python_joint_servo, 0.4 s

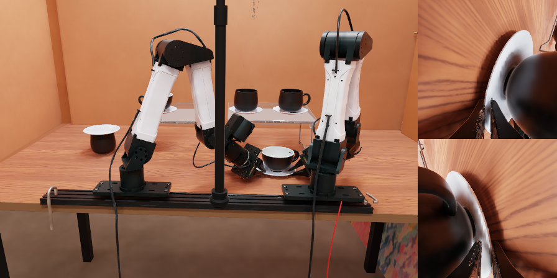R joints -33 93 16 -13 -55 1, 199 -217 15, 46 68 -58, -34 -47 -82, 8. L joints -66 112 32 42 -9 -96, 196 -114 15, 47 -65 -60, 34 -49 80, 8. Camera -806 8 443, 95 5 -31, 5 -100 0
right.servo_j([-0.576, 1.631, 0.277, -0.231, -0.955, 0.013])
right.gripper.move(0.008)
left.servo_j([-1.145, 1.960, 0.565, 0.742, -0.153, -1.677])
left.gripper.move(0.008)

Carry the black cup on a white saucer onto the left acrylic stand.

right.servo_j([-0.566, 1.466, 0.258, -0.307, -0.974, 0.030])
right.gripper.move(0.000)
left.servo_j([-1.156, 1.866, 0.541, 0.701, -0.190, -1.644])
left.gripper.move(0.000)
